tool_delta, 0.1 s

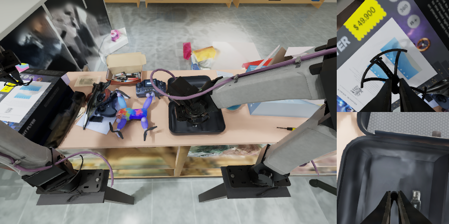R 77 508 340, -6 88 46, 98 -3 17, 8. L -527 364 376, -15 98 13, 73 2 68, 9. Camera 558, 1 83 56, 100 -1 0

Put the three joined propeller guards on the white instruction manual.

R494493513502501499498 L499501516498502500496
